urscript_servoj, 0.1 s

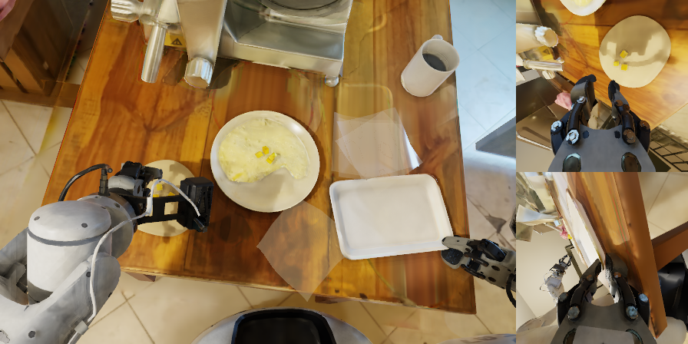R joints -123 -57 101 -108 13 4 44, 273 -238 14, 56 64 -52, -39 -35 -85, 6. L joints 105 -32 -82 -124 108 -36 -28, 368 306 88, 60 -14 -78, -78 10 -62, 21. Camera 151 197 698, 36 -12 -93, -4 -99 11
servoj([-2.1532, -0.9965, 1.7609, -1.8781, 0.2279, 0.0639, 0.7658]) # right
rq_move(241) # right
servoj([1.8289, -0.5559, -1.4269, -2.1657, 1.8849, -0.6366, -0.4912]) # left
rq_move(211) # left

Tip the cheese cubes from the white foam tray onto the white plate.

servoj([-2.1580, -0.9953, 1.7664, -1.8862, 0.2300, 0.0679, 0.7672]) # right
rq_move(222) # right
servoj([1.6633, -0.6292, -1.3054, -2.0919, 1.9144, -0.6867, -0.5161]) # left
rq_move(213) # left
